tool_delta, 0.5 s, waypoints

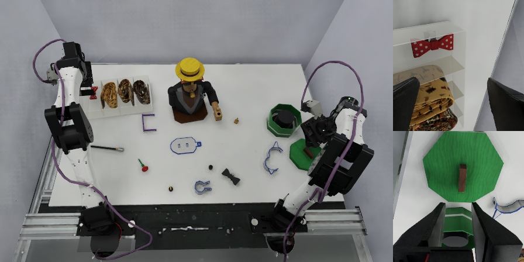R 476 874 466, -18 94 31, -84 2 -55, 40. L -439 852 729, -35 83 43, -15 -51 85, 85. Camera 962, 2 87 50, 100 -3 0

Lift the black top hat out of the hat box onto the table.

R416494521494488494543 L500500499499500500501
